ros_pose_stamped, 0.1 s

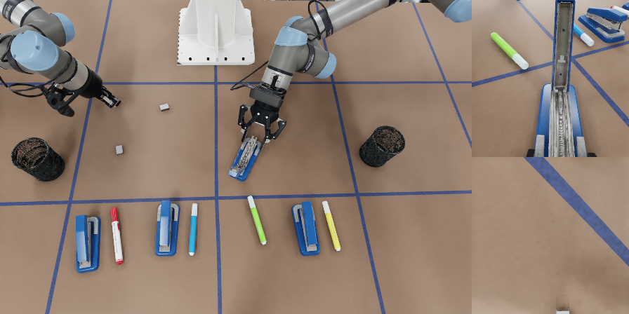R 288 -316 20, -23 25 -94, -72 -69 0, 10. L 442 99 20, 63 -32 -70, -45 -89 0, 56. Camera 852 -10 807, -42 6 -91, 5 100 5
right_pose: {position: {x: 0.2878, y: -0.3162, z: 0.0199}, orientation: {x: -0.906, y: 0.386, z: 0.158, w: 0.070}}
right_gripper: {position: 0.0104}
left_pose: {position: {x: 0.4418, y: 0.0992, z: 0.0199}, orientation: {x: 0.898, y: -0.213, z: 0.375, w: 0.091}}
left_gripper: {position: 0.0559}

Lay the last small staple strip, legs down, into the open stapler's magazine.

right_pose: {position: {x: 0.2946, y: -0.2989, z: 0.0379}, orientation: {x: -0.909, y: 0.379, z: 0.159, w: 0.074}}
right_gripper: {position: 0.0000}
left_pose: {position: {x: 0.4419, y: 0.1009, z: 0.0179}, orientation: {x: 0.899, y: -0.213, z: 0.373, w: 0.088}}
left_gripper: {position: 0.0160}
